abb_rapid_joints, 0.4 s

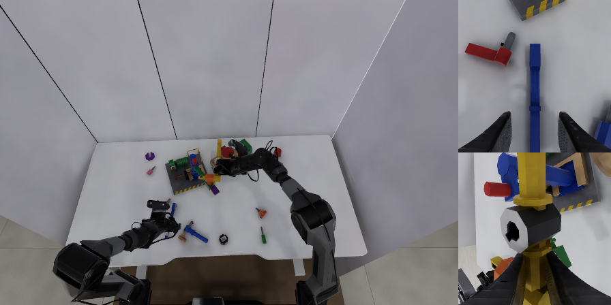R joints 27 116 -91 52 50 -6, 396 25 201, 15 74 -65, 12 -67 -73, 16. L joints -26 81 -18 -84 -10 68, 248 230 61, 52 -6 -85, -12 -99 0, 38. Camera -105 -28 1071, 56 1 -83, 2 -100 -1
T_ROB_R: MoveAbsJ [26.6,115.6,-91.3,51.8,49.6,-5.7], vmax, fine, tool0;
T_ROB_R: g_MoveTo 15.8;
T_ROB_L: MoveAbsJ [-25.9,80.9,-17.8,-83.7,-10.4,68.5], vmax, fine, tool0;
T_ROB_L: g_MoveTo 37.7;

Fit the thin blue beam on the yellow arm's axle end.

T_ROB_R: g_MoveTo 0.0;
T_ROB_L: MoveAbsJ [-25.3,83.7,-18.1,-70.0,-10.7,54.9], vmax, fine, tool0;
T_ROB_L: g_MoveTo 24.9;
